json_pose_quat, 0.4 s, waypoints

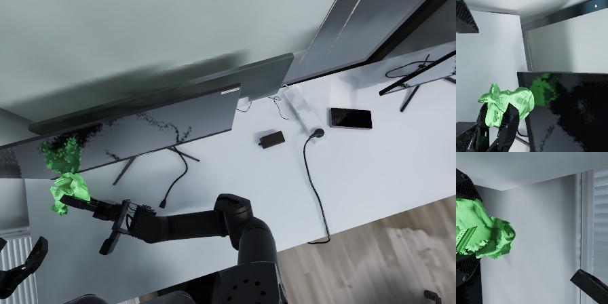R 352 258 127, 56 83 4, -3 -3 100, 63. L 271 336 197, 80 -21 -56, -25 -97 1, 108. Camera 198 -231 871, 20 -7 -98, -28 -96 1
{"right": {"position": [0.352, 0.258, 0.127], "rotation": [0.215, 0.201, 0.662, 0.689], "gripper": 0.063}, "left": {"position": [0.271, 0.336, 0.197], "rotation": [0.063, 0.877, -0.110, 0.463], "gripper": 0.108}}

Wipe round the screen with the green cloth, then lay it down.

{"right": {"position": [0.305, 0.158, 0.137], "rotation": [0.165, 0.222, 0.736, 0.618], "gripper": 0.025}}
